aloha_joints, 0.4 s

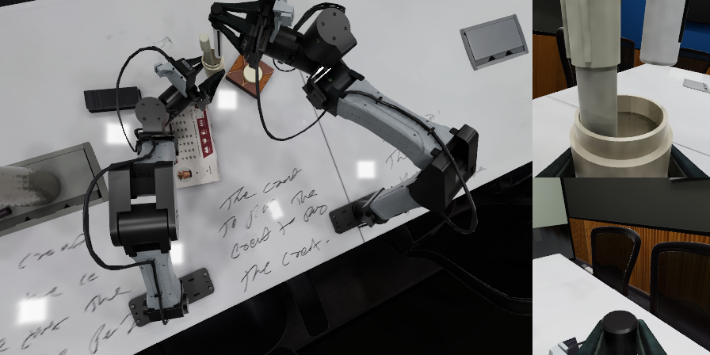R joints 22 106 77 32 -30 3, 486 1 312, 62 79 5, 79 -61 -3, 19. L joints -17 136 69 78 49 -19, 481 7 132, 39 -91 13, -91 -37 18, 49. Camera 210 136 775, -2 -23 -97, -35 -91 22
[-0.298, 2.374, 1.206, 1.365, 0.856, -0.331, 0.50, 0.385, 1.857, 1.350, 0.563, -0.519, 0.058, 0.19]

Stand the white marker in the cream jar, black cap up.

[-0.298, 2.374, 1.206, 1.365, 0.856, -0.331, 0.07, 0.390, 1.898, 1.336, 0.604, -0.504, 0.064, 0.00]
